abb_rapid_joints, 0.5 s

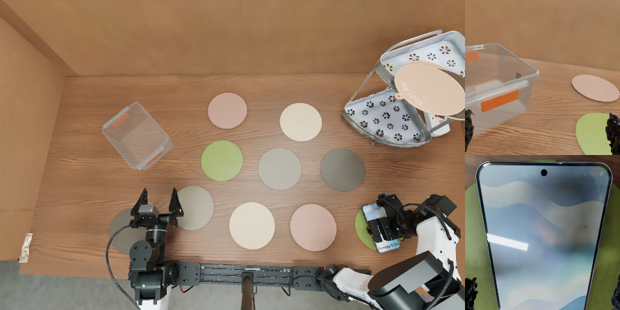R joints -50 95 52 -48 0 -66, 167 -455 35, 0 -1 -100, 27 -96 0, 92. L joints 3 -1 -1 -5 1 -7, 243 263 177, 99 4 -9, 5 -99 12, 92. Camera 152 -10 945, 27 7 -96, 3 -100 -6
T_ROB_R: MoveAbsJ [-50.4,95.1,51.7,-48.3,-0.5,-65.8], vmax, fine, tool0;
T_ROB_R: g_MoveTo 92.0;
T_ROB_L: MoveAbsJ [3.3,-0.8,-0.7,-5.5,0.5,-7.0], vmax, fine, tool0;
T_ROB_L: g_MoveTo 92.0;

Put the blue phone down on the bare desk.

T_ROB_R: MoveAbsJ [-50.9,96.9,49.3,-45.0,-0.5,-65.3], vmax, fine, tool0;
